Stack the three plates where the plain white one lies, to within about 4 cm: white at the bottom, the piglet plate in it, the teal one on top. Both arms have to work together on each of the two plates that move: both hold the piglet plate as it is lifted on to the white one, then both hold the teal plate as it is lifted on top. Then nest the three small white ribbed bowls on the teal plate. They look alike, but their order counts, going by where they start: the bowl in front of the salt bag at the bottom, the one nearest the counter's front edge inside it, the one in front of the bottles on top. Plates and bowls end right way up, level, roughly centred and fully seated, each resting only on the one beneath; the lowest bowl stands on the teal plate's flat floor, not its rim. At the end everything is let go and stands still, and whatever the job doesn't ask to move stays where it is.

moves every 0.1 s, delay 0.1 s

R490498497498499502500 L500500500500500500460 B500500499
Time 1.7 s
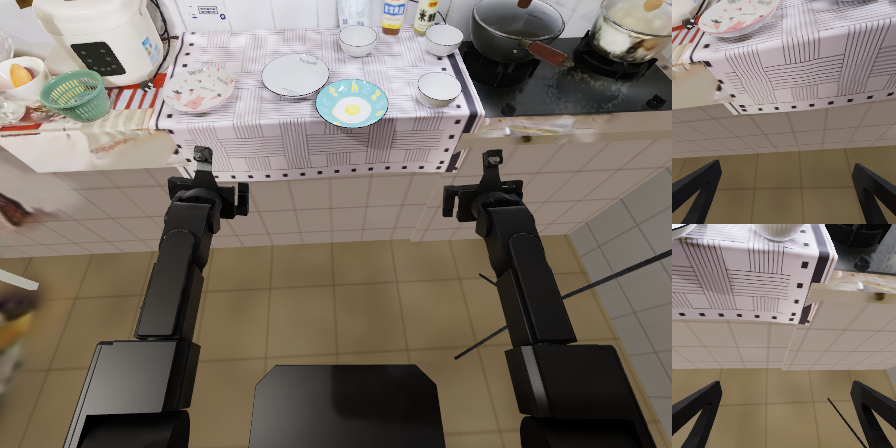C560 R572629349507555583599487500099e578604231 L435628350489555583598517501099e430603233

R483496494497499504500 L499499500500500500460
R471491491497498507489 L500499500500500500460
R461492488495497509489 L500499500500500500475
R459492487495497509489 L500499500500500500491
R461490488496497509495
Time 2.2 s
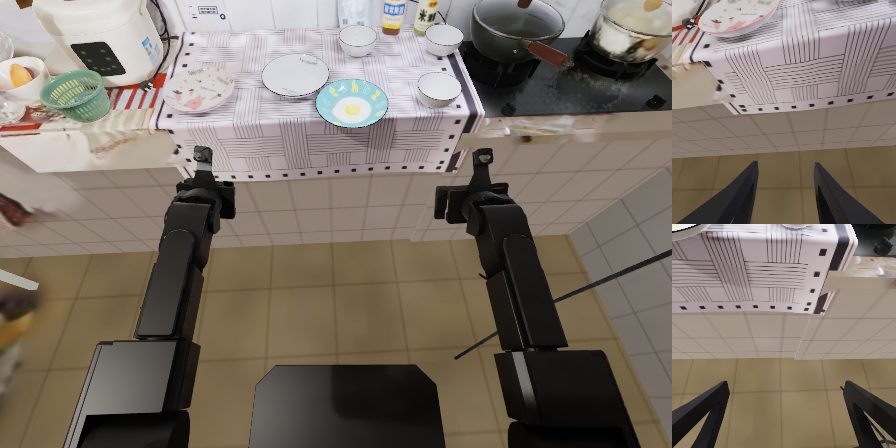C560 R563628345501562578600495502087e574605230 L435628350489555583598517501041e430603233

R461490488496497509491
R461492488496497508494
R460492488496497508492
R460492487495496509495
R461492487495496509492e490501499
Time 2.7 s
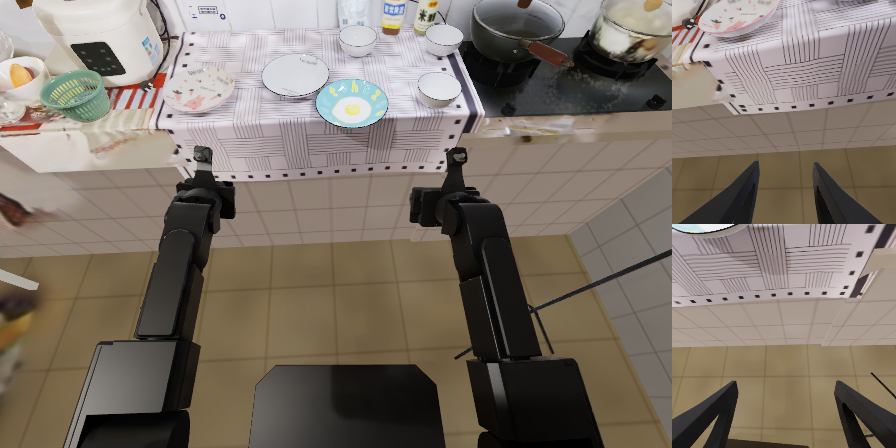C560 R545626339490569572599509506073e565606229 L435628350489555583598517501040e430603233

R463492487495497509495e492500500
R462494486495496508493
R462494486495497508500
R459494486495497509493
R460494487495497509500e493500502
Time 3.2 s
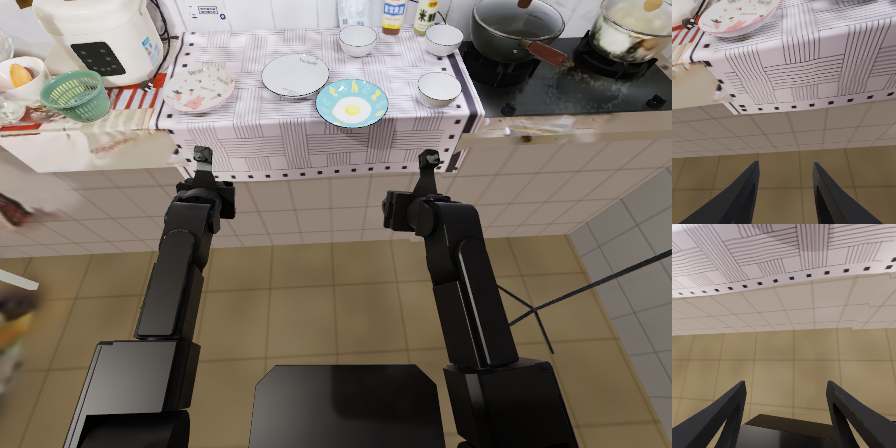C560 R528624333477574564597524508060e559607229 L435628350489555583598517501040e430603233

R462494487495497509494e499500504
R463494487496495507500
R467494489496497507495
R462494487495497509500e492499505
R457495485494496510495e495499507
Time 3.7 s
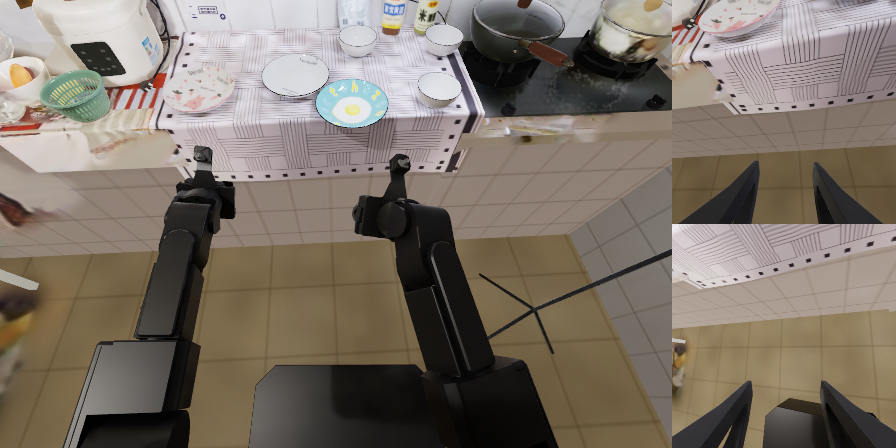C560 R511623327464575556592539507051e554607229 L435628350489555583598517501040e430603233

R464496487495495506500
R466497489495496507500
R461496488494497509500e491499508
R462499488494497508500e497499511
R471500491497495504500
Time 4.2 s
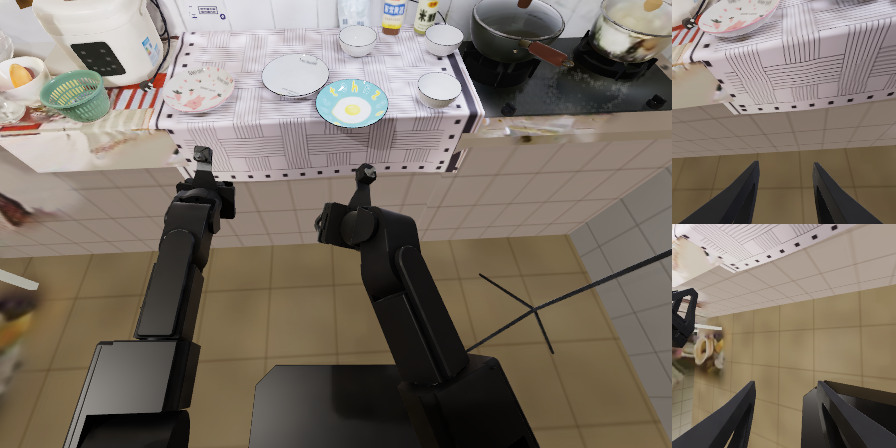C560 R492621319450574546585553506047e549607231 L435628350489555583598517501040e430603233

R479498497497497504500
R487498499498498503500e506499514
R484497499499498503494e508499516
R489498500500497500494
R494502499
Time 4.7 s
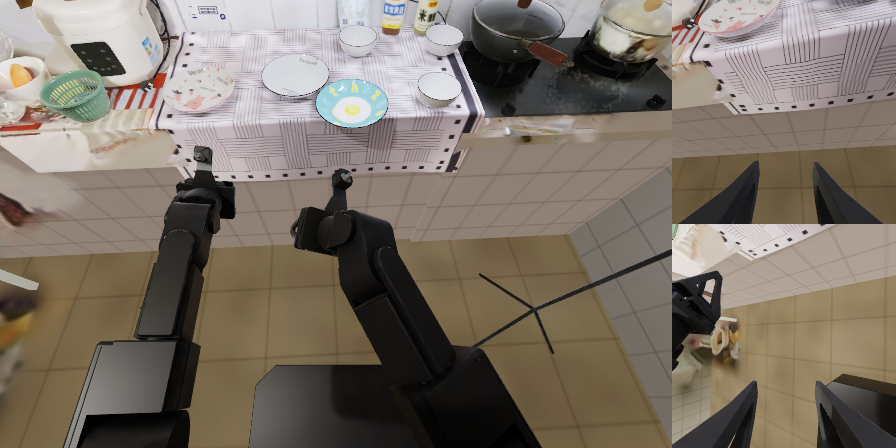C560 R483621317444572541581559506042e549606235 L435628350489555583598517501040e430603233

R493502499498499501500e509499512
R491501498e511498515
R495500501501497499500
R497502501
R496503500499498500500
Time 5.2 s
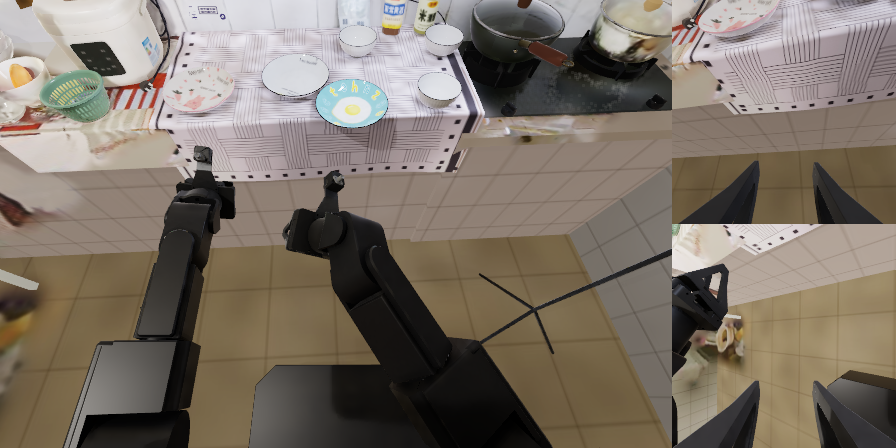C560 R479621315442571539579561505040e551606238 L435628350489555583598517501040e430603233

R496501500e508498511
R498500501e508498510
R502500504
R504501503
R505501503
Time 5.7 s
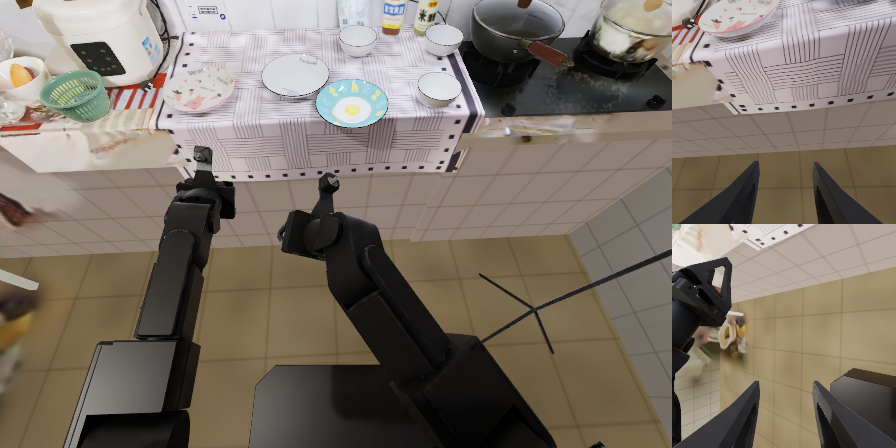C560 R477621314440571537578562506040e552606240 L435628350489555583598517501040e430603233

R504501503
R503500503
R501500502
hold
hold
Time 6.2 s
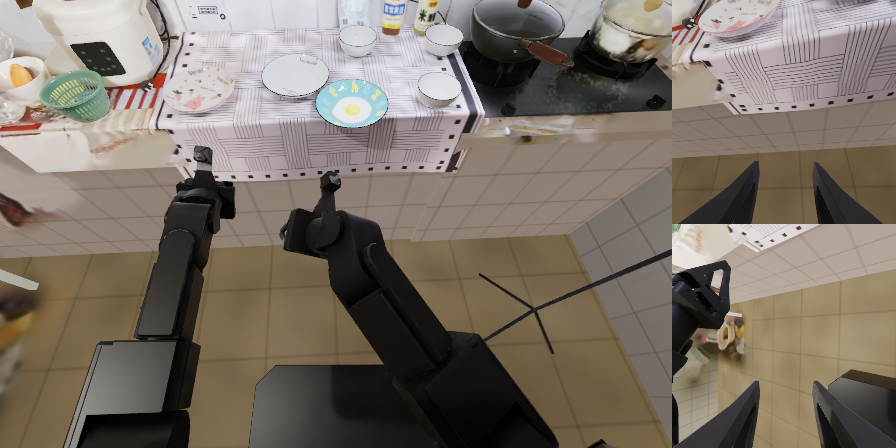C560 R478621315441571538579562506040e552605240 L435628350489555583598517501040e430603233

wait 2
L498501498500500499500e499500498
L495502494499498496500e497499495
L490503488497496492500e493499491
L484502481496495491500e489498485
L478501474495494489500e485496479
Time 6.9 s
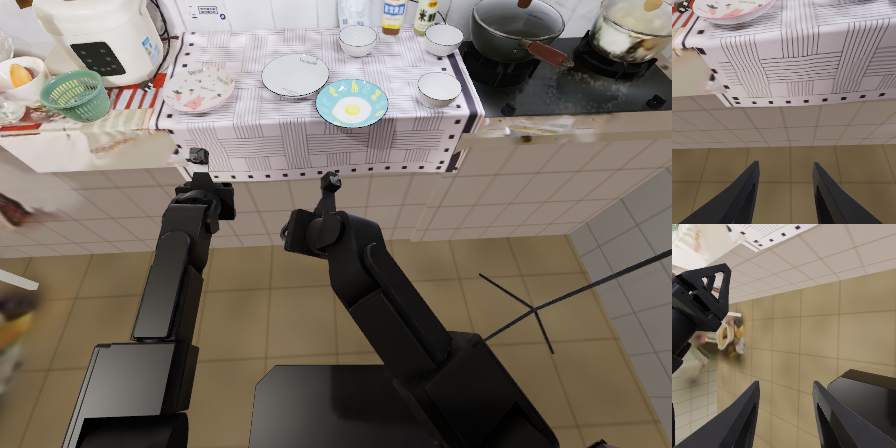C560 R478621315441572538579561506040e552605240 L434629348492559581600508504040e429603231

L478500471494494486500e482495476
L479497469494494485500e481493475
L481494467494495484500e480492473
L485492466494496483500e480490472
L489489466494497483500e480489473
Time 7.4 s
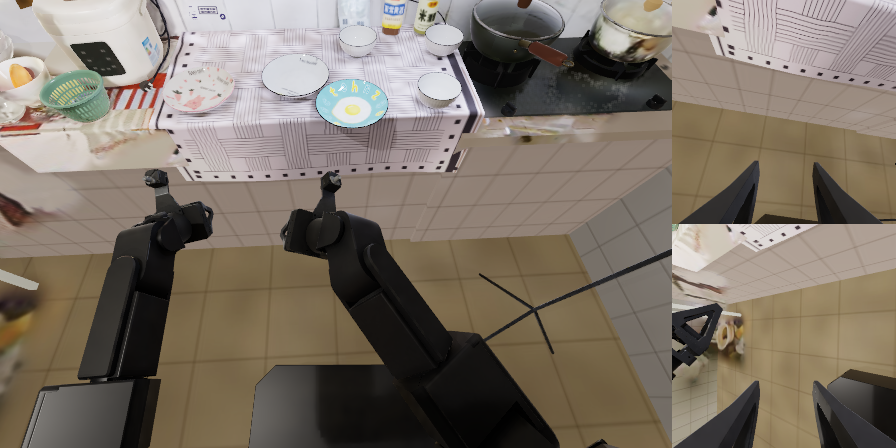C560 R478621315441572538579561506040e552605240 L427631332506570571596478515040e421600220

L493487466494499483500e481488474
L497484467494500484500e481487475
L499482470494501485500e482487477
L502480473495503486500e484487480
L502481477496502488500e486488483
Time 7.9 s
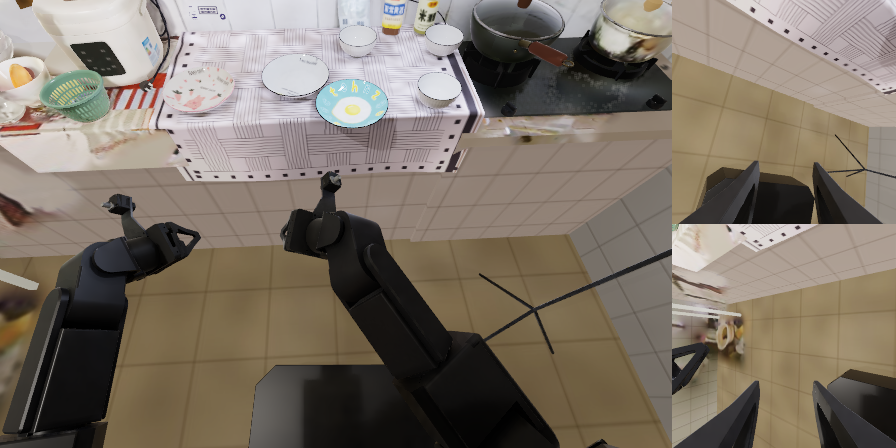C560 R478621315441572538579561506040e552605240 L428627315531573560583448520040e413595209

L502484480497502491500e488489485
L503486485498503494500e491491489
L501490491499502497500e494494493
L499493497e496497497
L498496499
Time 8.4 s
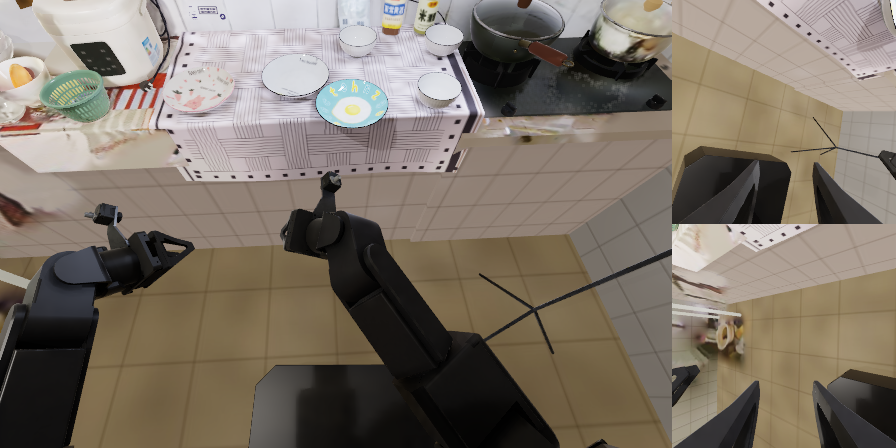C560 R478621315441572538579561506040e552605240 L430622308543572555576439521040e409591203

L498497499
L498497499
L499497500
L499498500
hold
B504502500
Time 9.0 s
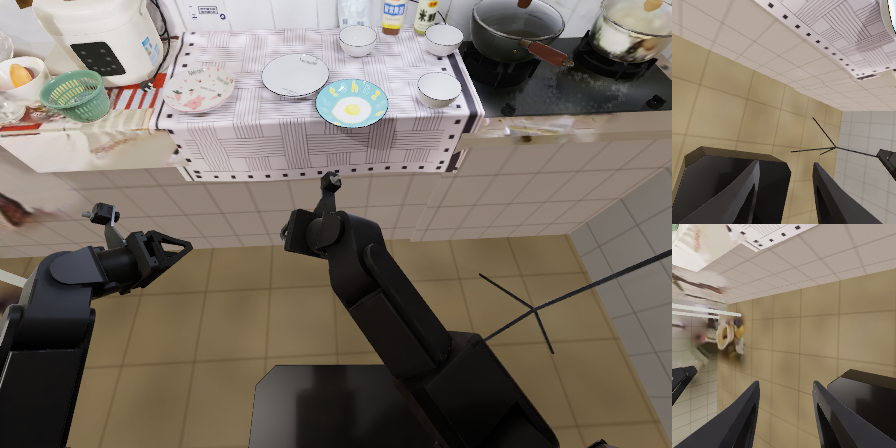C560 R478621315441572538579561506040e552605241 L429621308543571555576439520040e408591203

B509504500
B513506500
B517507500
B519508500
B519508499
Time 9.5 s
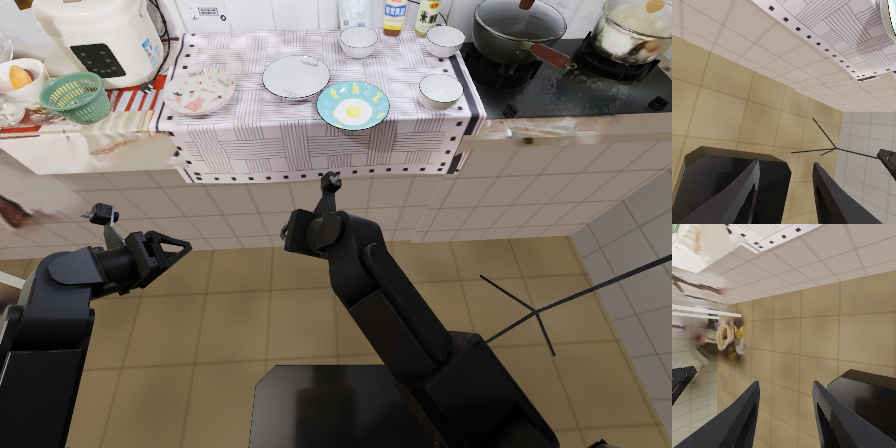C560 R480630315441572537579561507040e556614241 L432630306542572556576439521040e412599201

B519508500
B519509500
B519509500
B519509500
B519509500
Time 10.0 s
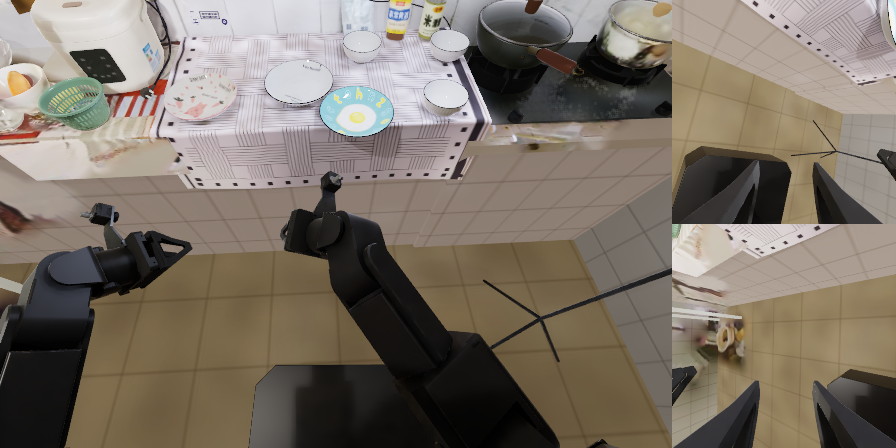C560 R476623316442572538579561505040e550607240 L427623308543572555576439520040e405592204

B519508500
B519508500
B519508500
B519509500
B519509500
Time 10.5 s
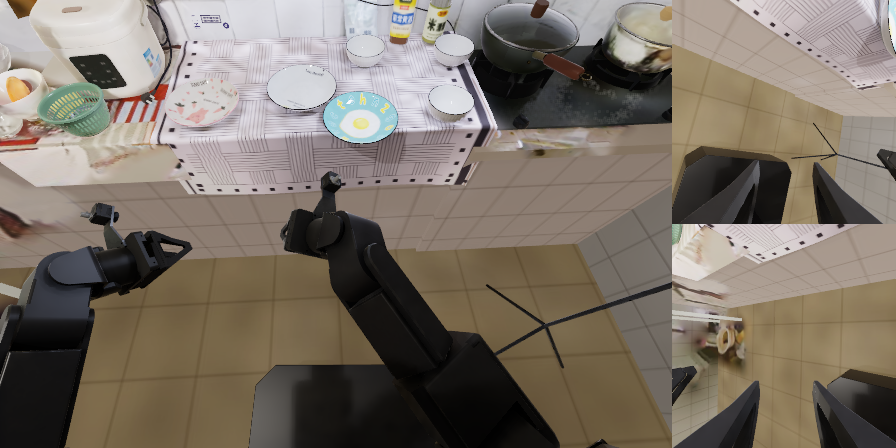C561 R482627313441572537579561507040e558611239 L434627305542572556576439521040e414597200

B519509500
B519509500
B519509500
B519508500
B519508500
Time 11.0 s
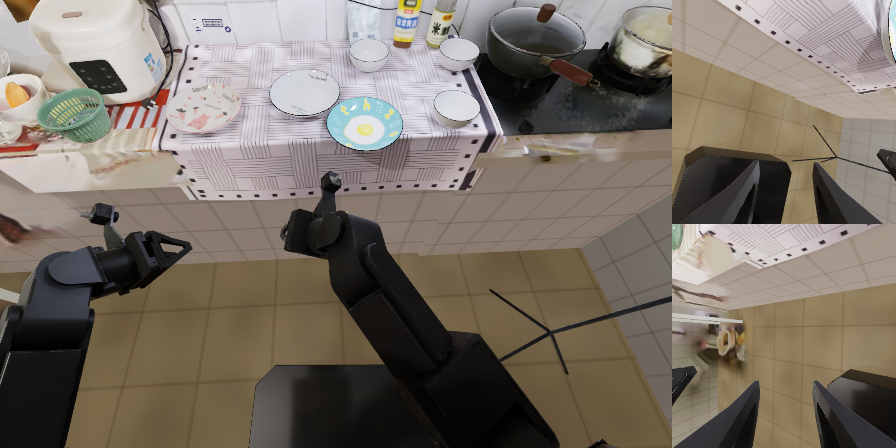C560 R481628316441572538579561506040e556612241 L433628309543572555576439520040e412597204

B519508500
B519509500
B519509500
B519509500
B519509500
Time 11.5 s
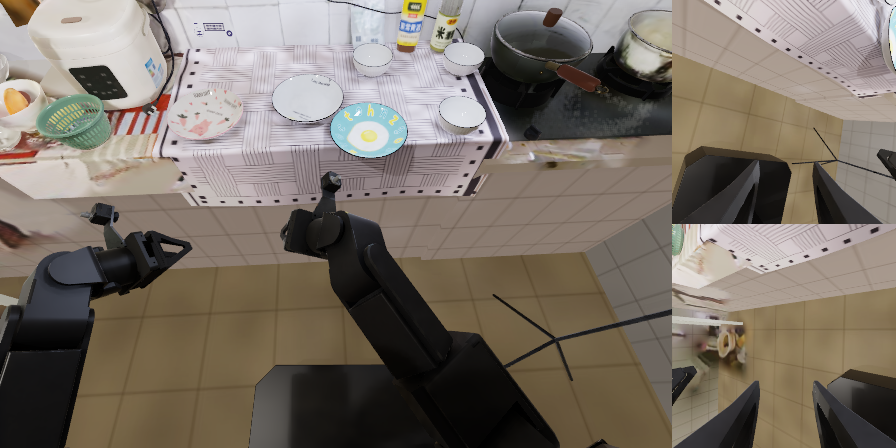C561 R478629312442572538579561505040e552613236 L429629305543572555576439520040e407599200

B519508500
B519508500
B519508500
B519509500
B519509500
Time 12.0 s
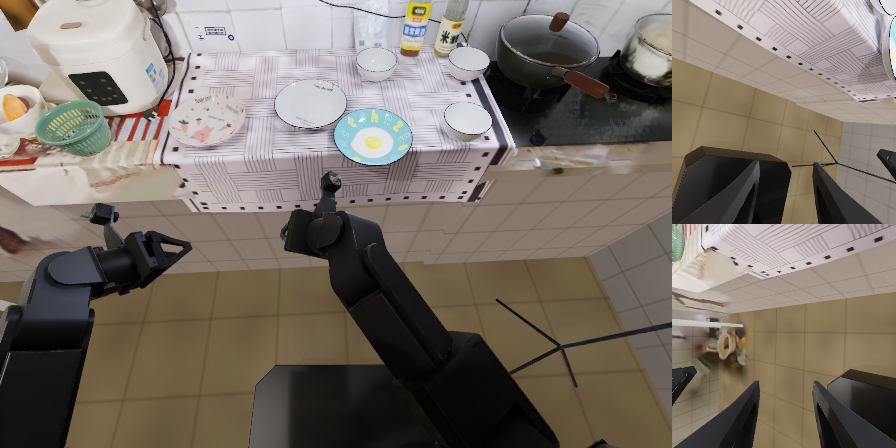C560 R479625317442572538579561505040e552609241 L430625310543572555577439520040e408594206

B519509500
B519509500
B519509500
B519508500
B519508500
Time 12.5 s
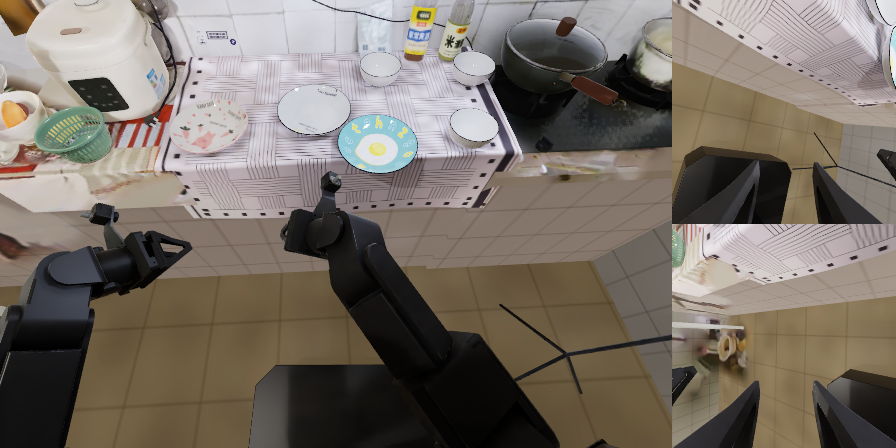C561 R476628315441572537579561506040e551613240 L427628307542572555576439521040e406598202

B519508500
B519509500
B519509500
B519509500
B519509500
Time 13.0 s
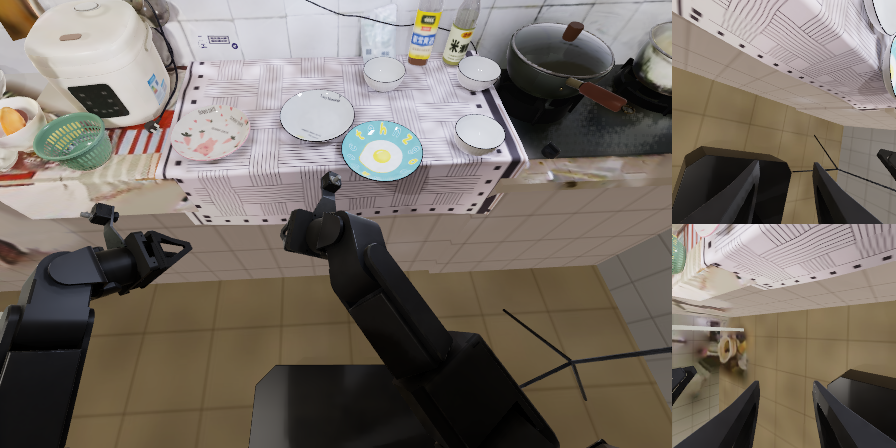C560 R479623316441572537579561506040e555608241 L431623308542572555576439521040e410593203

B519508500
B519508500
B519508500
B519509500
B519509500
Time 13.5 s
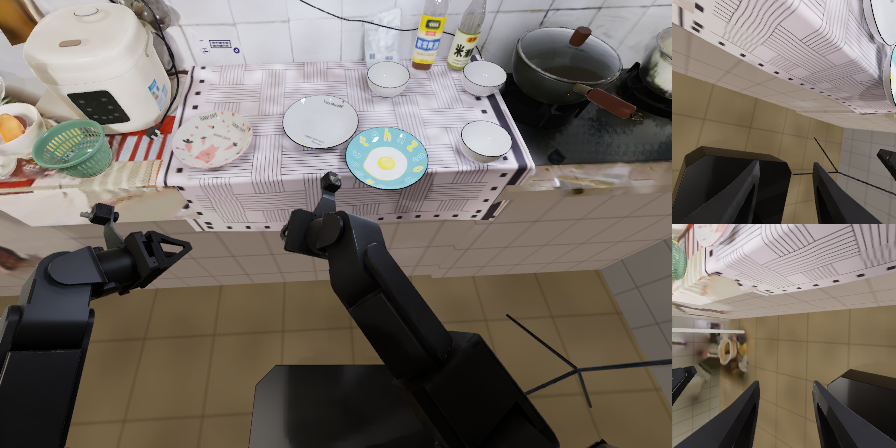C561 R477625318441572538579561506040e552610243 L429625310543572555576439520040e408595205

B519509500
B519509500
B519509500
B519508500
B519508500
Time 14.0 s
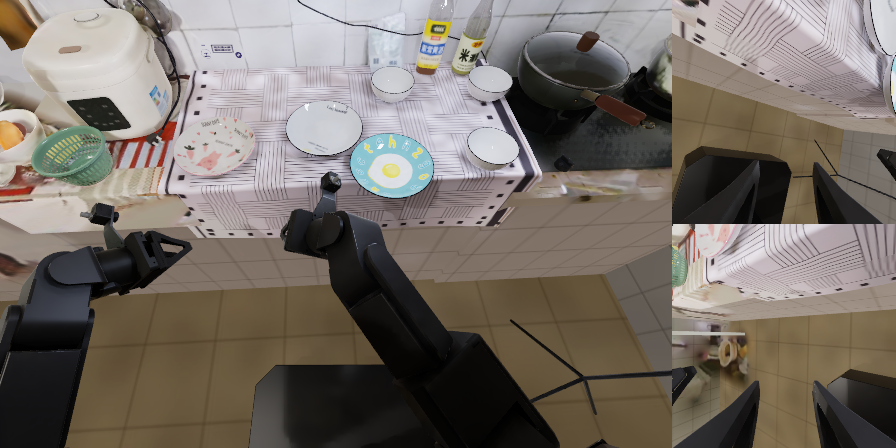C560 R475624315441572538579561506040e550608241 L426624308543572555576439521040e406594203

B519508500
B519509499
B519509500
B519509500
B519509500
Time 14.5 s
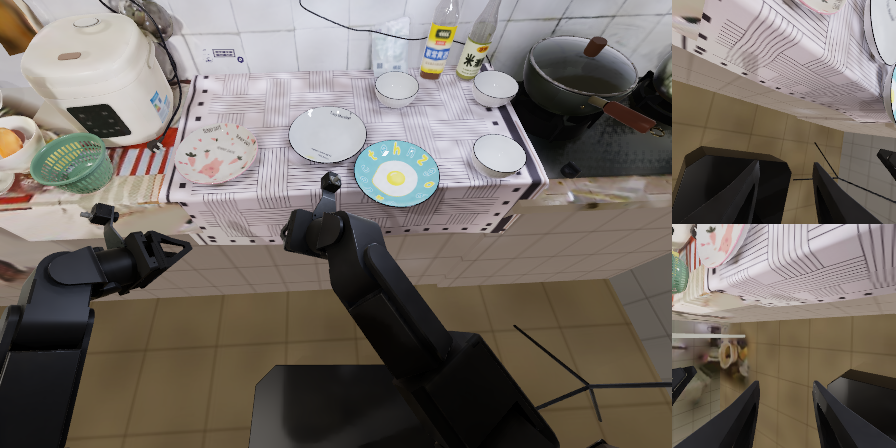C560 R478627319441572538579561506040e552611244 L429627311543572555576439521040e408596206

B519508500
B519508500
B519508500
B519509500
B519509500
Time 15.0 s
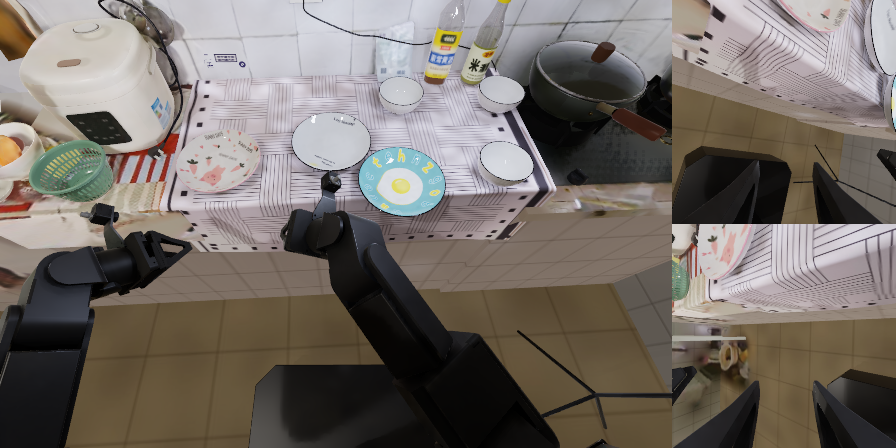C561 R479619315441572537579561507040e555604241 L431619307542572556576439521040e411589202

B519509500
B519509500
B519509500
B519508500
B519508500
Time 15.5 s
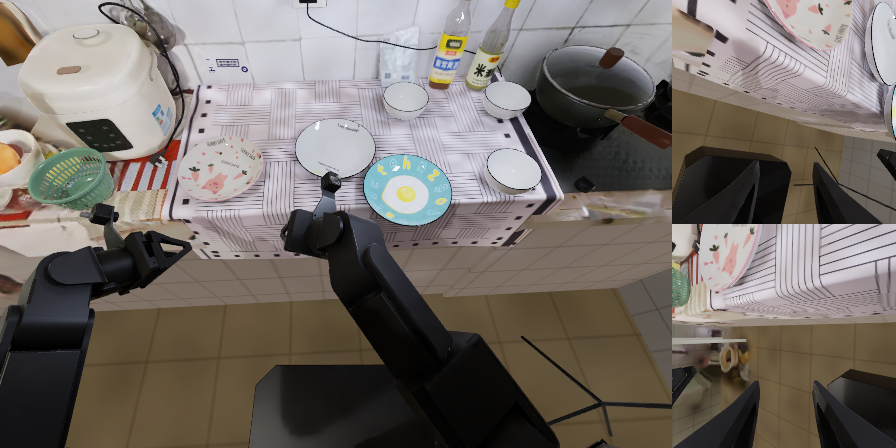C560 R477626316441572537579561508040e553610243 L428625308542572556576439522040e409595203

B519508500
B519509500
B519509500
B519509500
B519509500
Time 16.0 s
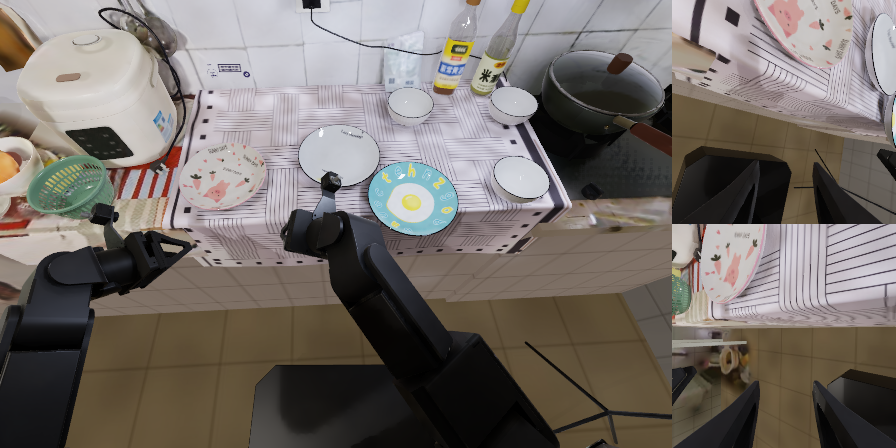C561 R480623311441572537579561508040e556607238 L432622303542572556576439522040e413592198

B519508500
B519508500
B519508500
B519509500
B519509500
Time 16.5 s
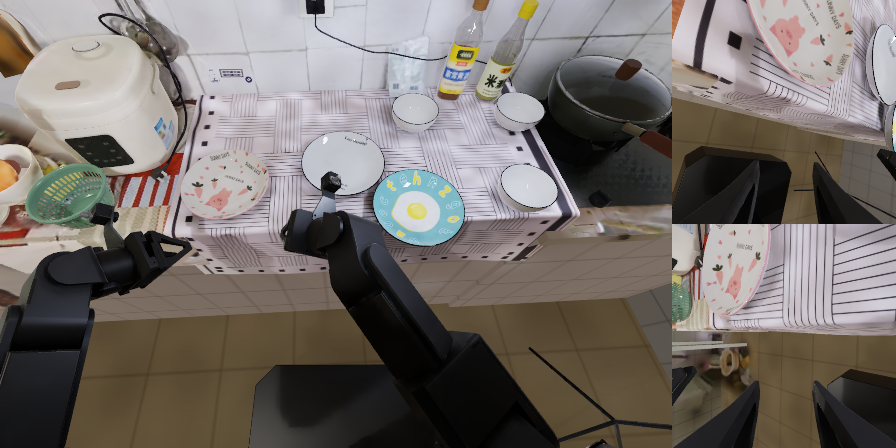C560 R480623313441572537579561507040e556607239 L432623304542572556576439522040e413592199

B519509500
B519509500
B519509500
B519508500
B519508500
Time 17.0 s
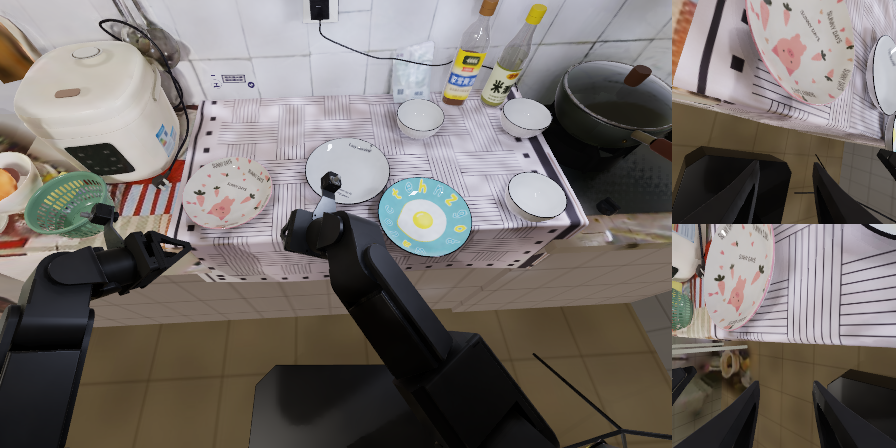C561 R478624314441572537579561507040e553608240 L429624307542572555576439521040e409594202

B519508500
B519509500
B519509500
B519509500
B519509500
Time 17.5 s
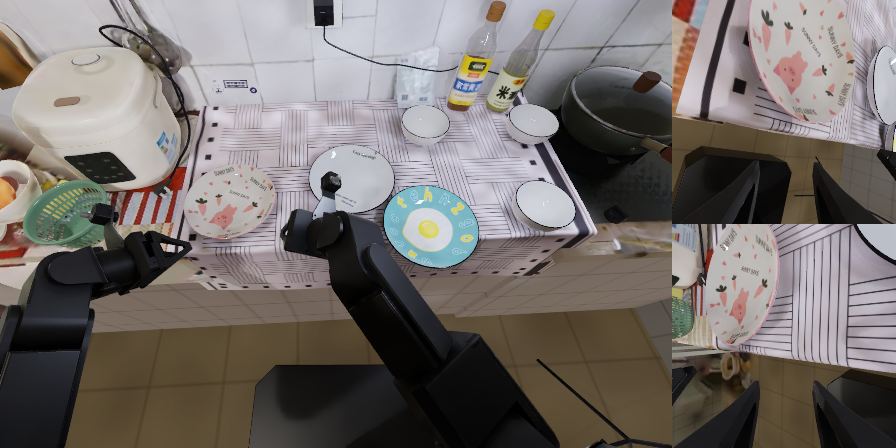C560 R478626317441572537579561507040e554610243 L430626309542572556576439521040e410595204

B519508500
B519508500
B519508500
B518509500
B518509500
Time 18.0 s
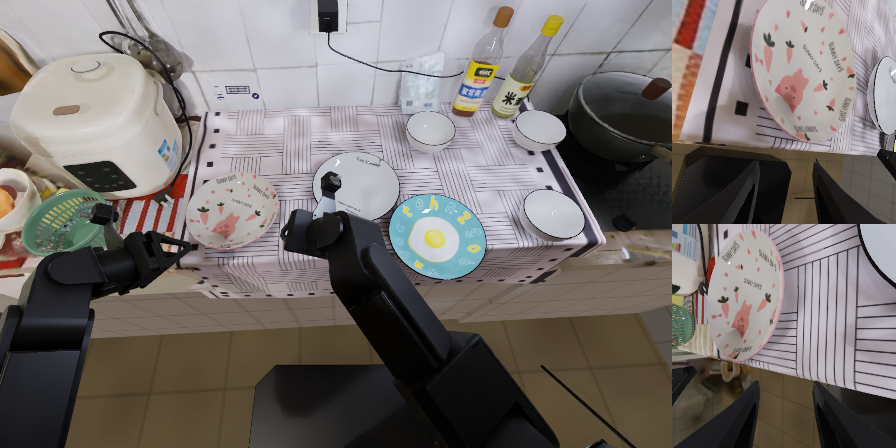C561 R480624317441572537579561507040e555608242 L432624309542572556576439521040e411594204

B519509500
B519509500
B519508500
B519508500
B519508500
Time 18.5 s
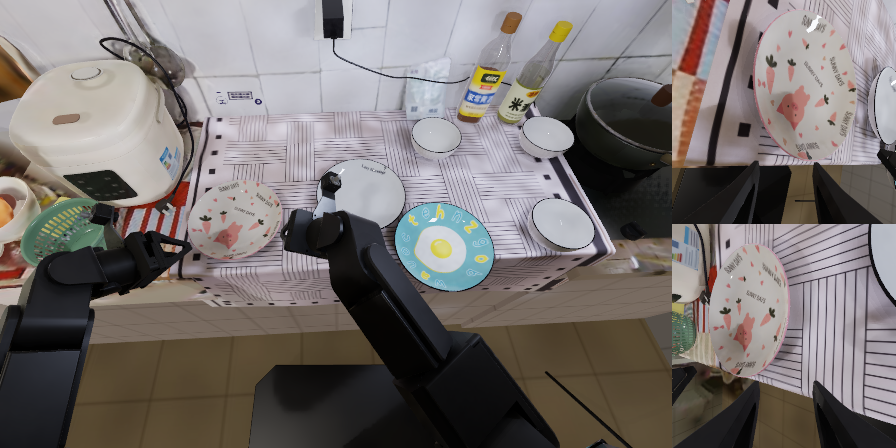C560 R478622312441572537579561507040e554606238 L429622304542572556576439522040e410591199

B519509500
B519509500
B519509500
B519509500
B519509500
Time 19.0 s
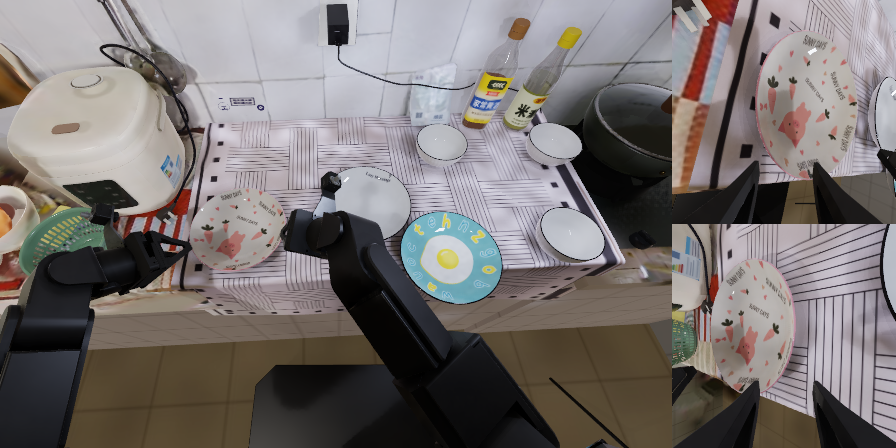C560 R481625314441572537579561507040e557609240 L432625305542572556576439521040e413594200

B514507500
B510505500
B505503499
hold
hold
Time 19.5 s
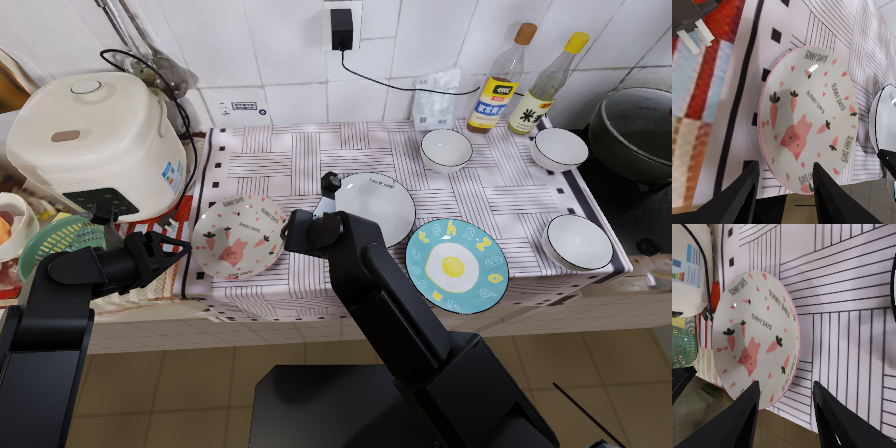C560 R478625314441572537579561507040e553610240 L429625306542572555576439521040e409595202

hold
R495505510 L495505510
R490511520 L490510520
R493510516 L490512516
R495513509e504497514 L494519508
R496518503e509498510 L499523503
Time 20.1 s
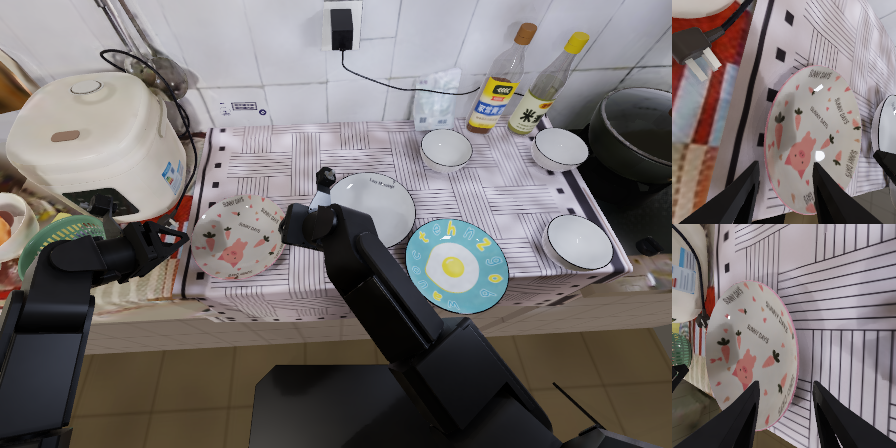C560 R475628319441571538578562507040e552609244 L426627312542571557577439520040e408595206

R500523503 L499527501497499498500
R504518500 L500519499497499499500
R500513500 L503513503
R496509503 L507511506
R495509503e505496513 L508512506
